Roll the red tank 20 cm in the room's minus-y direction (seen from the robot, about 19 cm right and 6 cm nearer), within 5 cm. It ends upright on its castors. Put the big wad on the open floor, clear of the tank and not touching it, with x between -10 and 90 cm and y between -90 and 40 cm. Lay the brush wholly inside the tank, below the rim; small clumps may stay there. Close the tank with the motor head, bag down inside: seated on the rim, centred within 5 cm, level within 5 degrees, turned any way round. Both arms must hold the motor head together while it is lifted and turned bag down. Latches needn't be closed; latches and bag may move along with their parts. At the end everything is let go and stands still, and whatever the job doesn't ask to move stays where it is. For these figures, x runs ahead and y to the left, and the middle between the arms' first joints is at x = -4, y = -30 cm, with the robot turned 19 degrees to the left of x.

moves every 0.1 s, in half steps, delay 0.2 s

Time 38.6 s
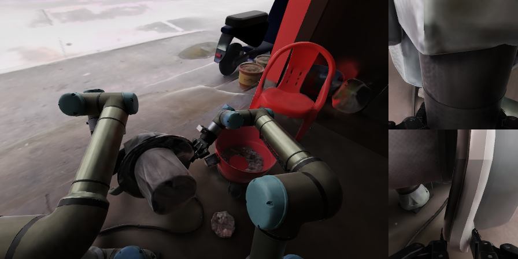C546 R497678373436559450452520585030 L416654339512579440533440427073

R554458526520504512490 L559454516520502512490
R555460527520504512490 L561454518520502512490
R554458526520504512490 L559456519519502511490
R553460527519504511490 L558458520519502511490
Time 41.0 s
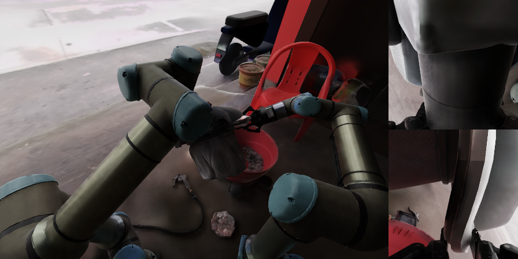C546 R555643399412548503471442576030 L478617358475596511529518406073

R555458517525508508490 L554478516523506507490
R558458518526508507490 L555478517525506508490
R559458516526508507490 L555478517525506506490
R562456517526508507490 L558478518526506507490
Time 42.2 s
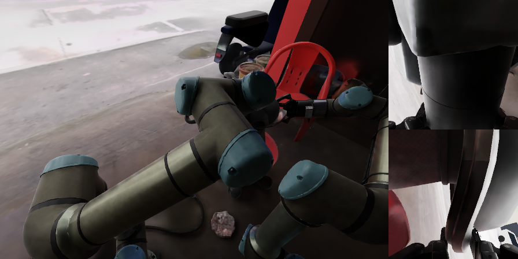C546 R588623408409526533490410542030 L508606367468576556512562422073

R563464508528510506490 L554488523527510504490
R560470508527510504490 L553492524524510504490
R559474506524510504490 L552496523524508504490
R556482506522510502490 L547504524524508504490
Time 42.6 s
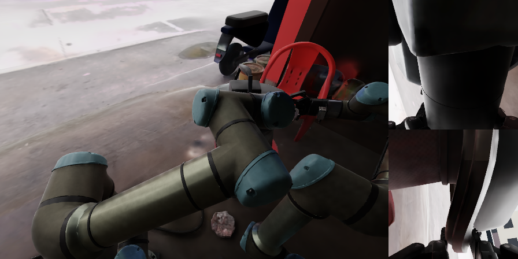C546 R600616409411517542495404527029 L518604371469565570506574433073

R553486506521510504490 L546508522522508502490
R545498505520508502490 L539516520520508502490
R541502503517506502490 L537518517517508502490
R534512501514506502490 L530526515517506502490
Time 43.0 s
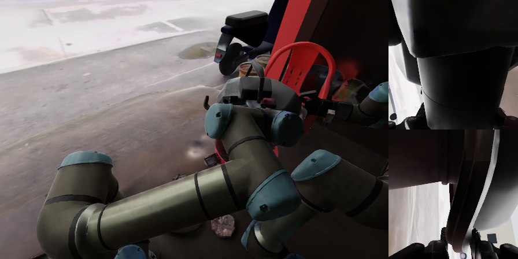C546 R610614410413509549498401514029 L526605374471554579501583444073

R531516501513506503490 L527528514514506502490
R523522500510506502490 L519530511511504501490
R518522501508504501490 L518528509508504501490
R513518500 L509522505506502501490
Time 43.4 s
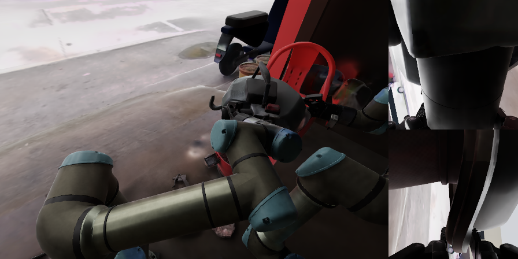C546 R616617411415503552499400505029 L531610377474546585498588452073

R508516501 L509518505
R504508499 L504508502
hold
hold
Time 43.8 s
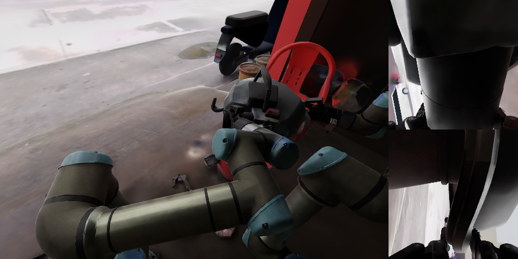C546 R618620411415501553500400502029 L533615378475544586498589454073

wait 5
R503504500 L504504502503500500490
R507508502503500500490 L508510504
R513520503 L512522506
R514530504504500502490 L515530506503502500490
R511542501 L512540506
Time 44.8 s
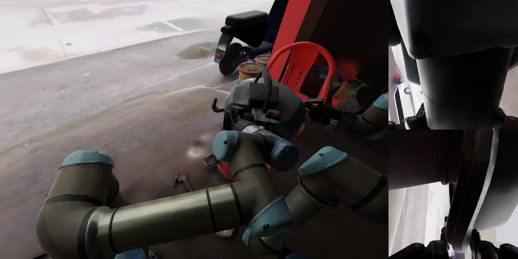C546 R620621411416501554500400501029 L535616379475542587497590455073

R508550501 L508546504
R503562500 L506552501
R500570500500500503490 L503558500500500503490
R497580500499500506490 L502564499
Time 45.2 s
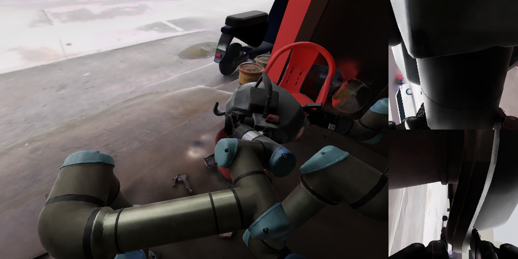C546 R622628412416500554500400500029 L536623379475541588497590456073

R500584500499500506490 L502566499501500504490
R500586500499500506490 L503570500501500504490
R500586500 L503568500
R500586500501500504490 L501572502500500503490
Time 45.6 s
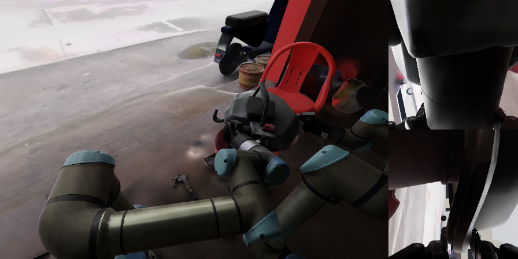C546 R622642412416498554503400500029 L536634379474541588495590456073

R497586500 L500576500
R497584500 L500576500
R497580500 L500576500
R500570500 L500568500
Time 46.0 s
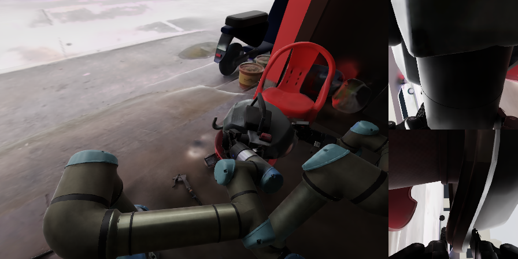C546 R622656412416496555505400499029 L537648379473540588493590457073

R499564498 L500560500
R497552500 L500548500
R497544500 L500540500
R498534501 L500532500
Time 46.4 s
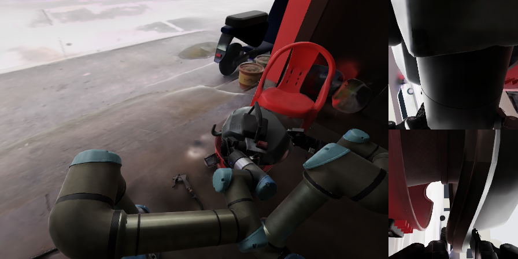C546 R622668412416496555504400499029 L537659379473540588493590457073

R497530500 L500528500
R496524498 L497520500
R495518497 L496516498
R491512495 L492512496
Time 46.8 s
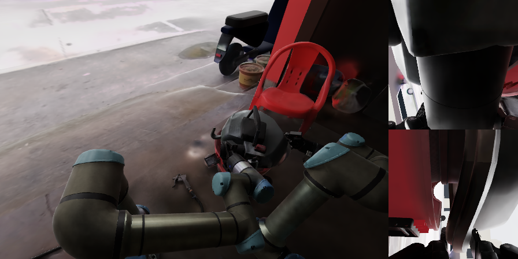C546 R622674412416496555504400499029 L537665379473540588493590457073

R488510494 L491512495
R488508494 L491512495
R490506498500498497490 L492512496502500499490
R493504498 L495512497
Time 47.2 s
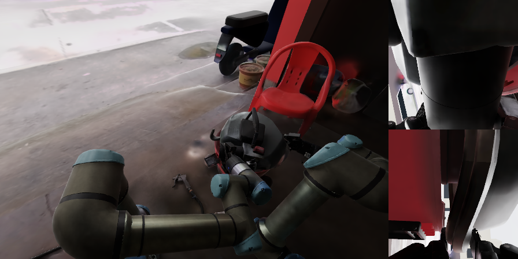C546 R620676411416496555505400500029 L535667379473540588493590457073

R496502498502500496490 L496512498502500496490
R497502497 L499512498
R499502498502500496490 L499512498
L499510498502500496490
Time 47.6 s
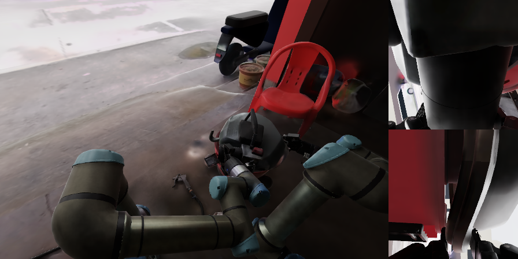C546 R620677411416497554503400499029 L535670378474540588494590458073

R497502500 L500512500
L498508501
hold
hold
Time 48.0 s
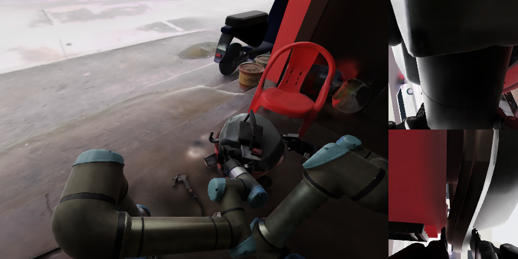C546 R620677411416498554502400498029 L534671378475539588496591458073

hold
hold
R499504498502500499515 L500504500499500498515
R499506498502500499515 L500508500499500498515
R499506498502500499515 L500506500499500498515
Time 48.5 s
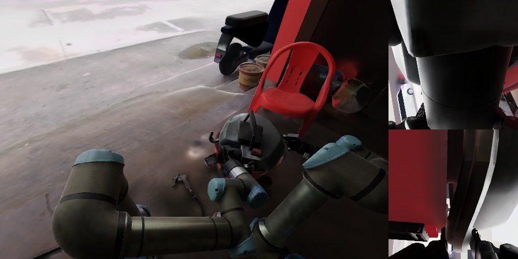C546 R620677411416498554501400498029 L534672378475539588496591458073

R500502500500500500510 L499506498500500500511
R513502497 L501500489
R527502496 L503498482
R543504493 L506492472
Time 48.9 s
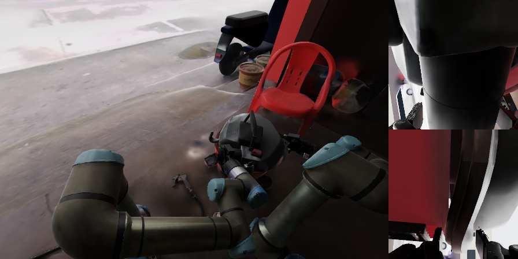C546 R620678411416498554501400498044 L535672378475539589496591459088

R549506494 L507492471
R565506491 L510486464
R578504489 L511486460
R574506490 L513478446
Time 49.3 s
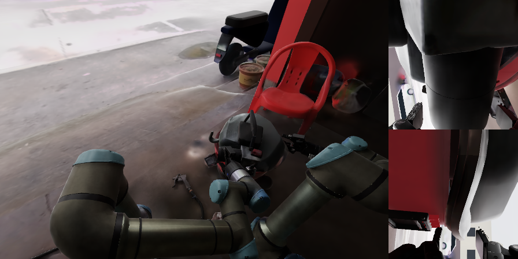C546 R627678409416498554501400497044 L536670374475539589496591459088

R557506490 L515476436
R530506496 L515478442
R513504497 L511484456
R503504500 L505494478
